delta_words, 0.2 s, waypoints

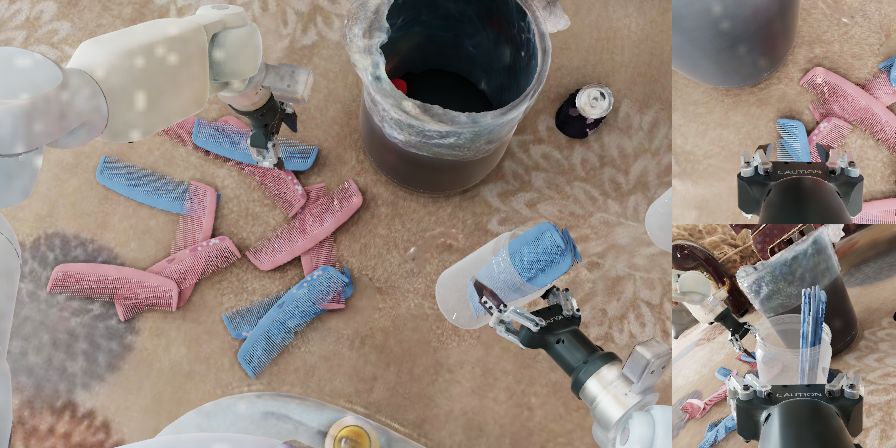R 211 1062 255, -53 37 77, 81 50 31, 86. L -73 1177 476, 21 98 -5, -25 1 -97, 65. Camera 1215, 0 96 29, 100 0 0

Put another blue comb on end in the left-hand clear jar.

R right 0 tipaway 0 close 41 L left 5 down 6 away 2 tipaway 0 open 1
